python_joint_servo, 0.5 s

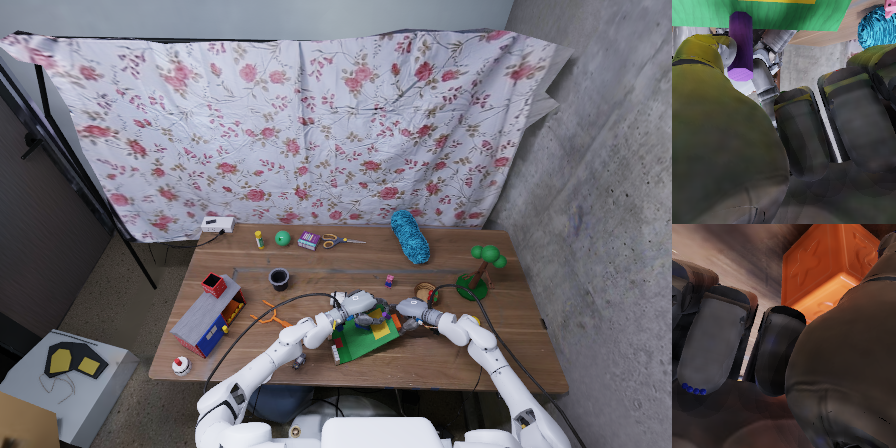R joints -49 -51 -22 -94 -31 25 25, 499 -163 35, -6 25 -97, -96 -27 -1, 77, tips -68 -125 231, -66 -215 231, -26 -142 131, -7 -150 124, 12 -154 121. L joints 30 37 55 -91 30 -19 9, 486 -115 133, 2 -69 -73, 85 -37 37, 14, tips -50 153 224, -51 176 225, -20 146 129, -1 149 124, 18 153 119. Camera -65 66 1251, 66 -1 -75, 0 -100 0
right.servo_j([-0.851, -0.884, -0.386, -1.649, -0.534, 0.436, 0.440])
right.gripper.move(0.077)
right.move_thumb(-0.068, -0.125, 0.231)
right.move_index(-0.066, -0.215, 0.231)
right.move_middle(-0.026, -0.142, 0.131)
right.move_ring(-0.007, -0.150, 0.124)
right.move_little(0.012, -0.154, 0.121)
left.servo_j([0.530, 0.640, 0.960, -1.594, 0.531, -0.339, 0.163])
left.gripper.move(0.014)
left.move_thumb(-0.050, 0.153, 0.224)
left.move_index(-0.051, 0.176, 0.225)
left.move_middle(-0.020, 0.146, 0.129)
left.move_ring(-0.001, 0.149, 0.124)
left.move_little(0.018, 0.153, 0.119)

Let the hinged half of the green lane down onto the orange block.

right.servo_j([-0.829, -0.947, -0.338, -1.611, -0.451, 0.505, 0.479])
right.gripper.move(0.080)
left.gripper.move(0.000)
left.move_index(-0.051, 0.175, 0.225)
